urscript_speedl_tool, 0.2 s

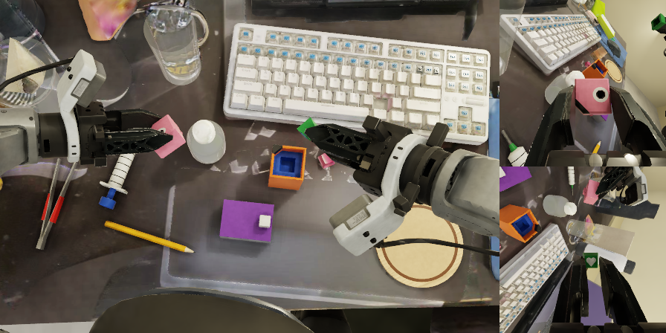R 70 524 153, -73 52 44, -49 -85 19, 14. L -106 607 187, 93 34 16, 35 -63 -70, 35. Camera 729, 0 97 23, 100 0 0

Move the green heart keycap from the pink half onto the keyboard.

speedl(in_tool([0.000, 0.000, 0.000, -0.01, 0.01, 2.01]), a=5) # right
rq_move(255) # right
speedl(in_tool([-0.076, -0.015, 0.009, 0.44, -0.16, 0.52]), a=5) # left
rq_move(255) # left
